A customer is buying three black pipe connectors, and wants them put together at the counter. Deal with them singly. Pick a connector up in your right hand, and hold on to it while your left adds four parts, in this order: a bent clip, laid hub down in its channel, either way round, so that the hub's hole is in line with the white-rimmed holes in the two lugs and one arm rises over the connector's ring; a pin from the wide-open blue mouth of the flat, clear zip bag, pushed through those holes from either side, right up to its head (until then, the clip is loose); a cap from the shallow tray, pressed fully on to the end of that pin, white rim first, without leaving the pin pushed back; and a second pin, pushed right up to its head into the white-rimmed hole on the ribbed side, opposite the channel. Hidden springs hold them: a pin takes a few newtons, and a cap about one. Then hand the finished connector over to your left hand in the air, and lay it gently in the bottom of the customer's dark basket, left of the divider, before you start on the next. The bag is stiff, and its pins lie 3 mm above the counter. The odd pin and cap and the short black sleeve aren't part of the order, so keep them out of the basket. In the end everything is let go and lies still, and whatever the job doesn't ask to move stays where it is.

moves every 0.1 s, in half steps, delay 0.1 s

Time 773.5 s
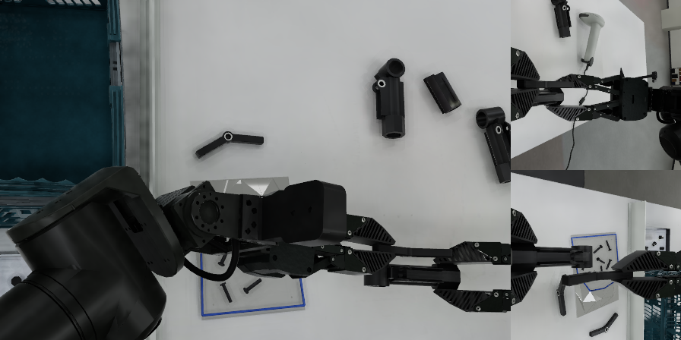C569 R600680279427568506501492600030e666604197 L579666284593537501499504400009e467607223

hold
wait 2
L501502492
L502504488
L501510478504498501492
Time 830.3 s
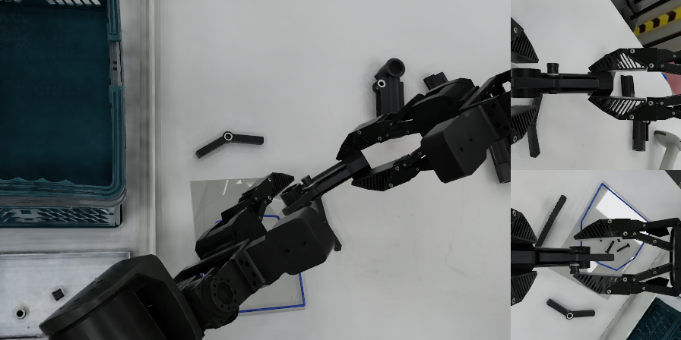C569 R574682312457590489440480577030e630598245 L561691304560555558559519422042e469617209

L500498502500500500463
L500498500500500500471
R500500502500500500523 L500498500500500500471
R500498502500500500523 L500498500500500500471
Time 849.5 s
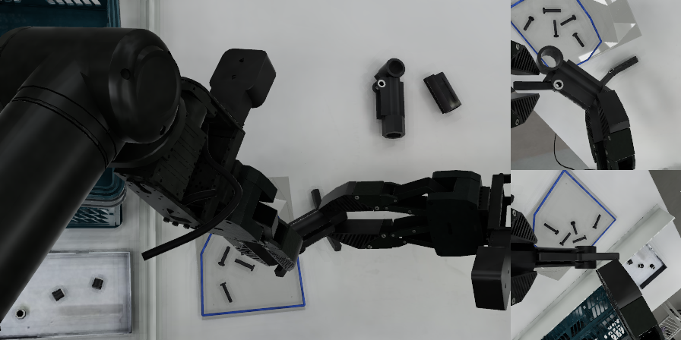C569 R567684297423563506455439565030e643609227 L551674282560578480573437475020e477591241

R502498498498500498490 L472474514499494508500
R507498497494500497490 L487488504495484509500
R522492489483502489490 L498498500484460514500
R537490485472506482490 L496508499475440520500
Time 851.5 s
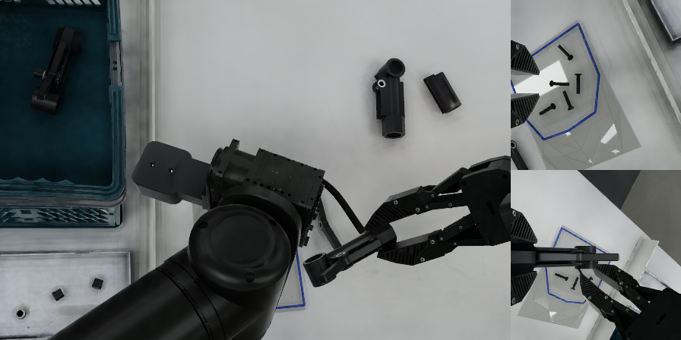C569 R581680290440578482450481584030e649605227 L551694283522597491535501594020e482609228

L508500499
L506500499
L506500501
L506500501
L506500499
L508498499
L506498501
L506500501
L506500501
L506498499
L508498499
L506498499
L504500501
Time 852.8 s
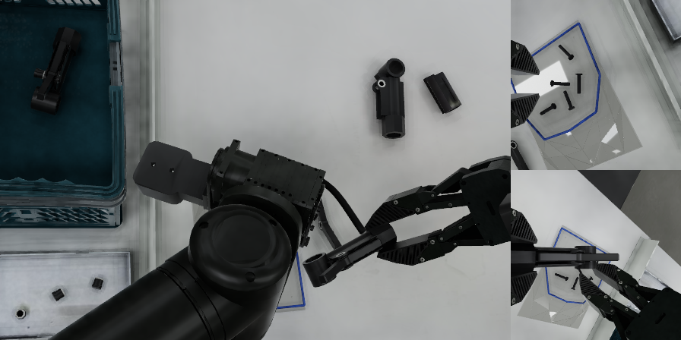C569 R581680290440578482450481584030e649605227 L551694283522597491536501593020e482609228

L506500501
L504500501
L506500501
L506498499
L506498499
L506498501
L504500501
L504500501
L504500501
L506506499
L506512499
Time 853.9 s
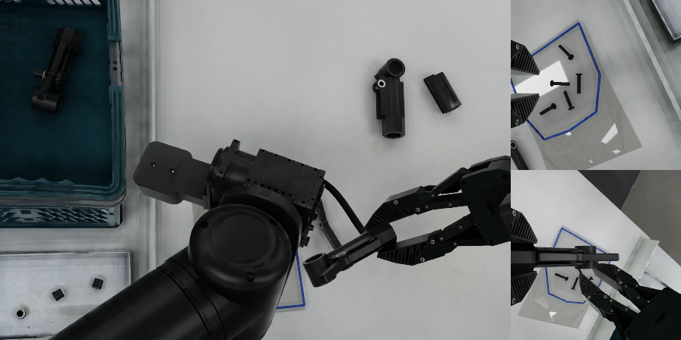C569 R581680290440578482450481584030e649605227 L551694283522597491536501593020e482609228

L509530495500502498500
L509544491500504498500
L506542489e514500504
L505534493e511496506
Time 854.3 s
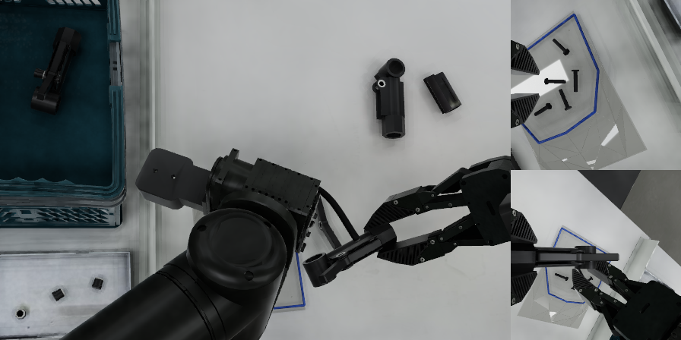C569 R581680290440578482450481584030e649605227 L552700283523597491537500593020e484610227

L502520502
L504514501
L504510501
L504508501
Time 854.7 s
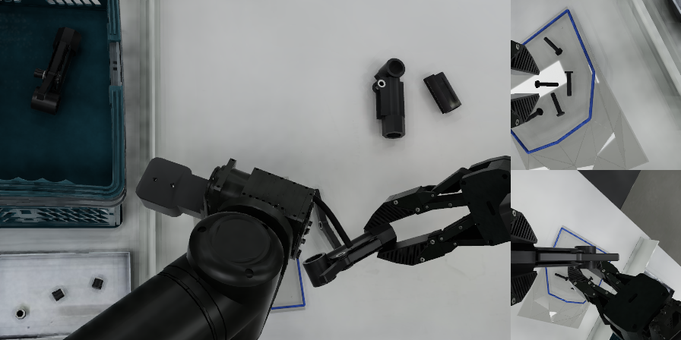C569 R581680290440578482450481584030e649605227 L553705282523597491537500593020e485610228

L504504499
hold
L504500499500500500480
L502500498500500500480
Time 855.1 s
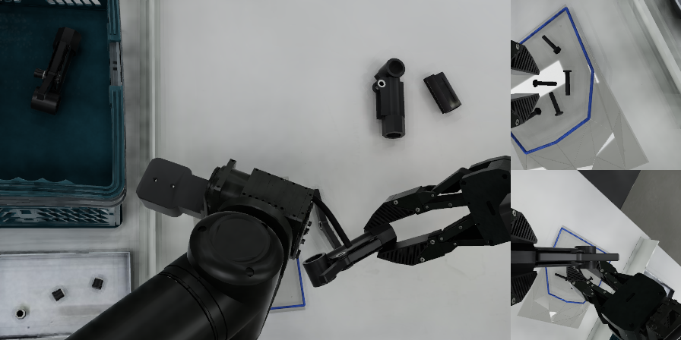C569 R581680290440578482450481584030e649605227 L553705282523597491537500593017e486610228

L502500498500500500486
L500502498500500500494
L500502498500502500494
L500500498500502500494
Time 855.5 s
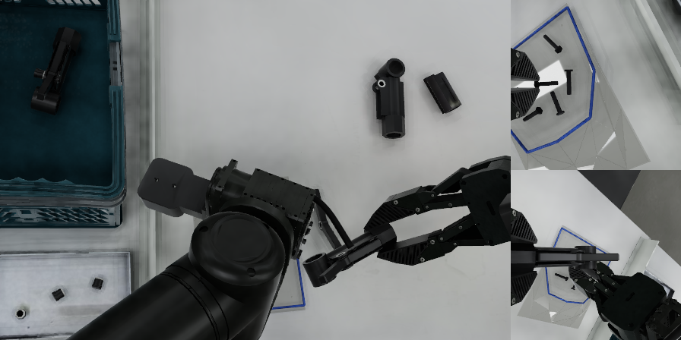C569 R581680290440578482450481584030e649605227 L553705282523597491537500593007e486610228

hold
hold
L500494500
L498488500
L498468502
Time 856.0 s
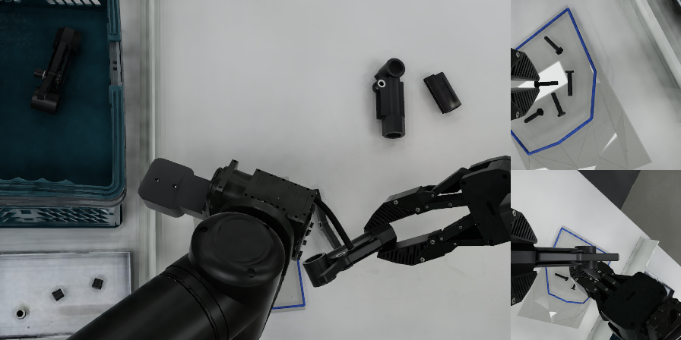C569 R581680290440578482450481584030e649605227 L553705282523597491538500593007e485610228

L497452504
L488434498513510496494
L476426486521522493494
L463414464534538489494
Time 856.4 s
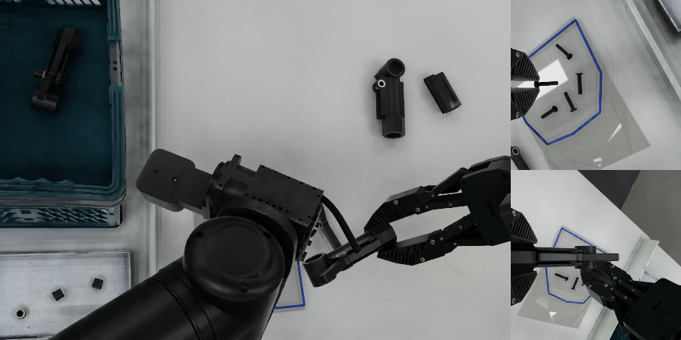C569 R581680290440578482450481584030e649605227 L550695281523597495542495591007e477608226

L465402450545550486494
L510424447546552487494
L562448451546552487494
L614482452538548488494
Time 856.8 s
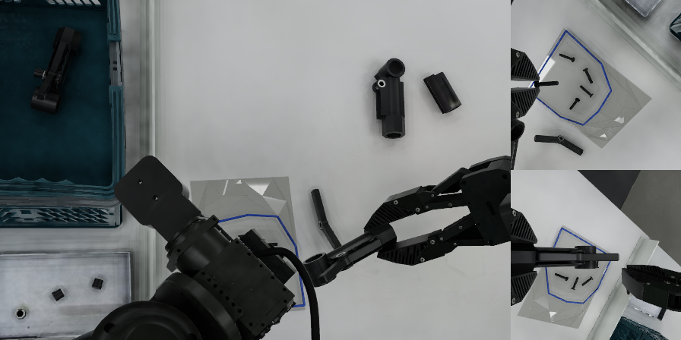C569 R581680290440578482450481584030e649605227 L548678275533593517567465566007e457604218

L631506461534542489494
L630512467528536490494
R496496499 L609514474523528493494e558536503
L559508495515516496494e536522499
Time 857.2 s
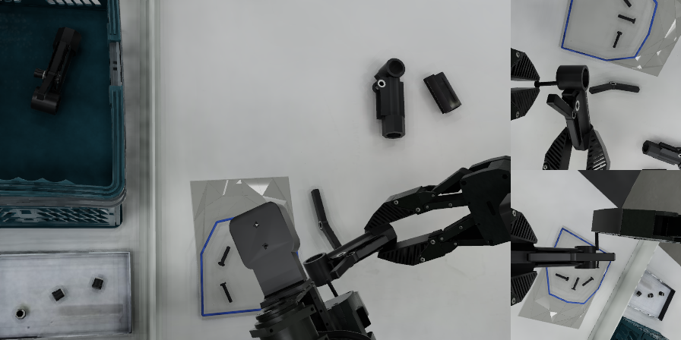C569 R581680290440578482450481584030e648605227 L572678269545585528578447534007e463608219

L522502503505506497494
L497498518
L495494518
L496496512
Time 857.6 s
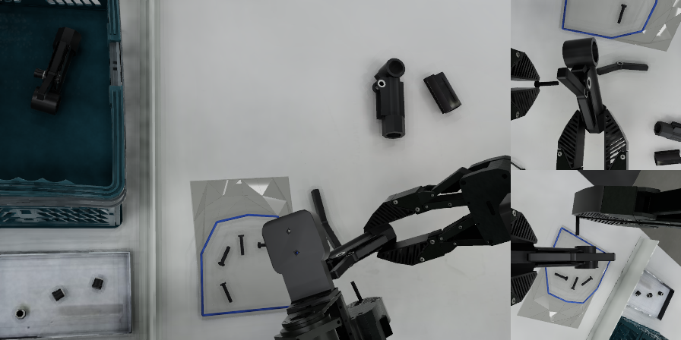C569 R581680290440578482450480584030e649605227 L577679269548583529579445527007e466610219

L499498508
hold
L502496502
L502496502
L502496502
L502496502
L502496502
L502496502
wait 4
L504496503500500502494
L508492503497500506494
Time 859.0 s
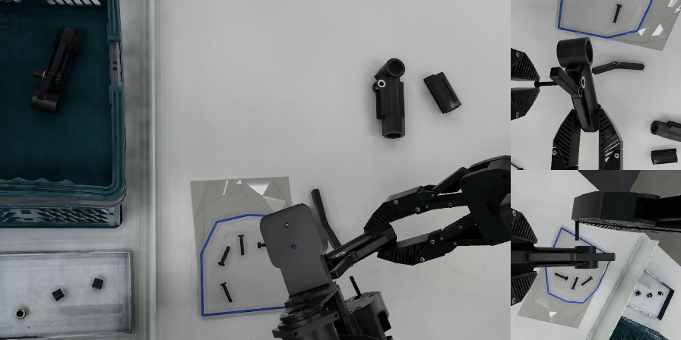C569 R581680290440578482450481584030e649605227 L577678270548583529579445527007e467610220

L517482509494498511494
L520474515492496515494
L519474519495498509494
L509482520497498506494
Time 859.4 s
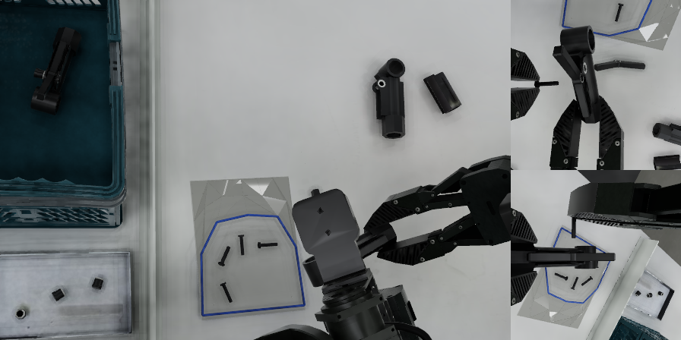C569 R581680290440578482450481584030e649605227 L580675271541588525583452531007e472609224

L493494521497498506494
L490496525
L487498522
L490500515
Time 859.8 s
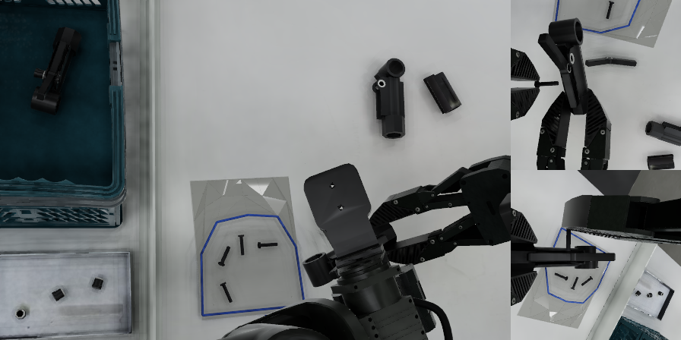C569 R581680290440578482450481584030e649605227 L579673275539589524584455532007e474607227

L495502507
L497502504
hold
hold
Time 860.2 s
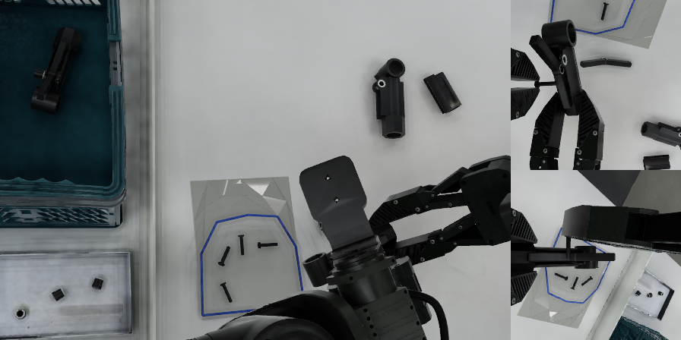C569 R581680290440578482450481584030e649605227 L578673276538589524583455532007e474607227

L498504500
L498506502
L494508499502498500494
L492508497
L493508491
L493506491
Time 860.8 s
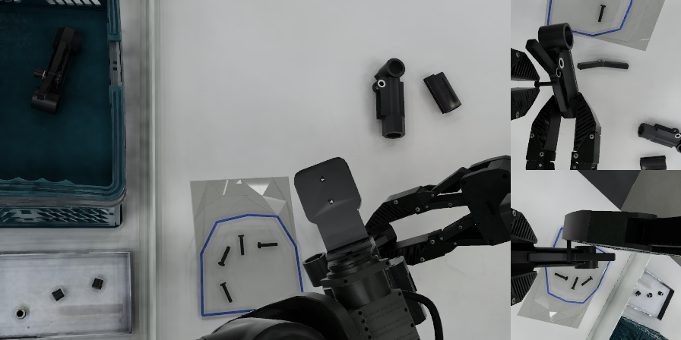C569 R581680290440578482450481584030e649605227 L577674277538589526583455532007e473607227

L491506493
L493506493
L493506493
L493506493
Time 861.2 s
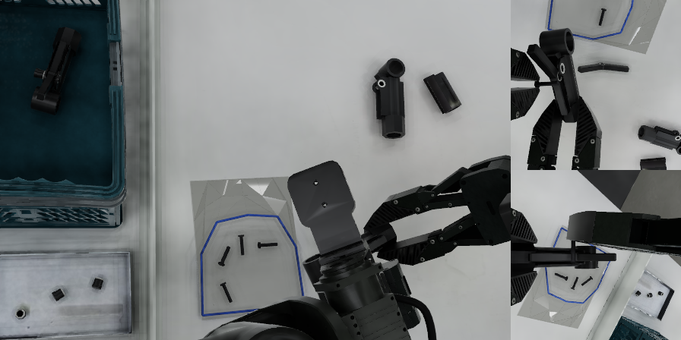C569 R581680290440578482450481584030e649605227 L576674276538589526583455532007e472607226

L493506493
L495508493
L497508495
L497506495
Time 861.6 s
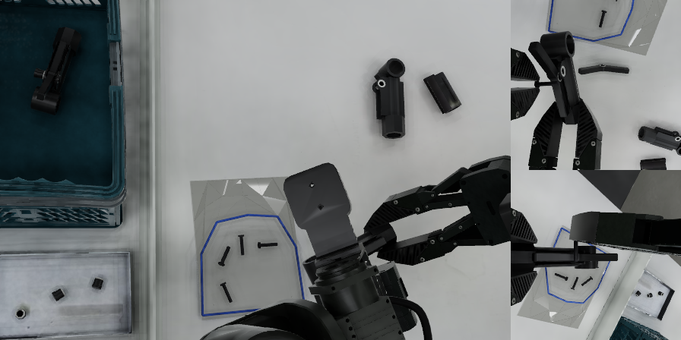C569 R581680290440578482450481584030e649605227 L576674276539589526583454532007e471607226

L497506495
L499504496
L499504496
L499504496
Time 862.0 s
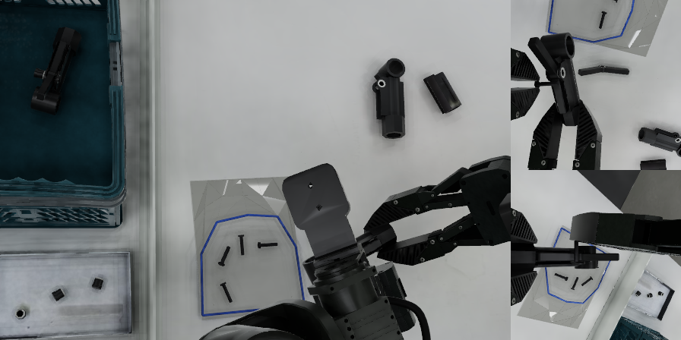C569 R581680290440578482450481584030e649605227 L575674276538589526583455532007e471607226

L499504496
L499504496
L498504498
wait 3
L502498498
L507496497
L512498488
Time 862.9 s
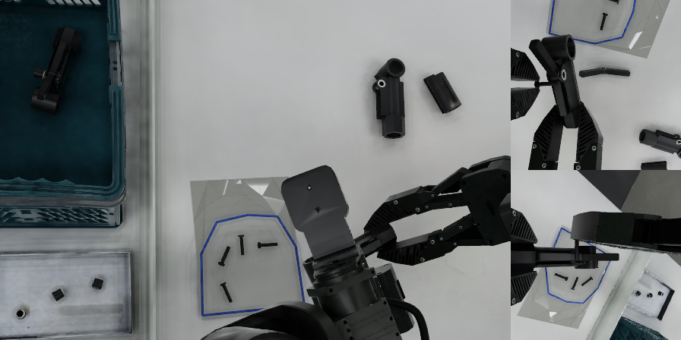C569 R581680290440578482450481584030e649605227 L575675275538589526583455532007e471607225

L515502478
L514506476
L511506479
L504508488505502491494
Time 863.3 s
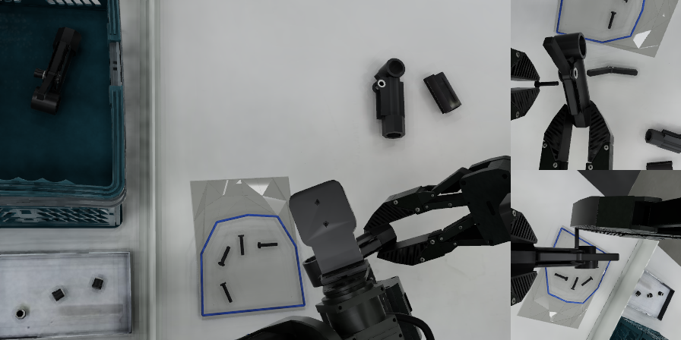C569 R581680290440578482450481584030e649605227 L577676272538589526583455532007e471609224

L495514493508504485494
L484520496506502489494
L490512497505502491494
L498502500503502494494
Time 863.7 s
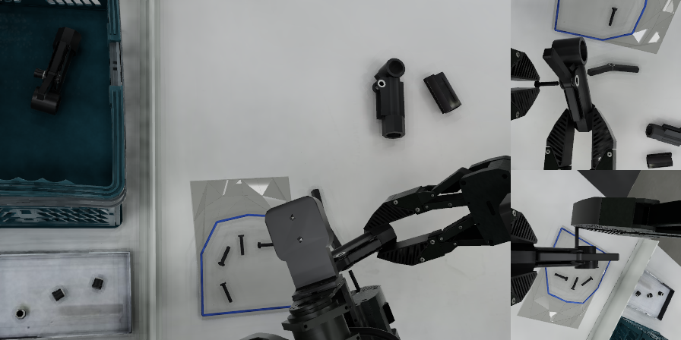C569 R581680290440578482450481584030e649605227 L576678272546584530580447529007e467609221

L496502501
L502498502
L499498504
L499496504
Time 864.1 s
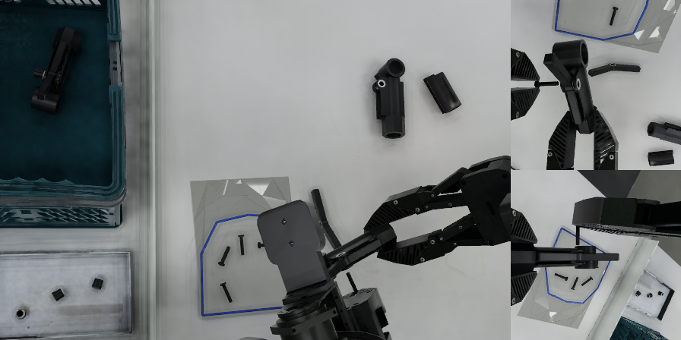C569 R581680290440578482450481584030e649605227 L576678271547583530579445528007e466609220

L499496504
L501498504
L501498504
L502496502
L502496502
L502496502
L502496502
L502496502
L502496502
L501498504
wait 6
L500498500498498498494
L502496502
L497496504
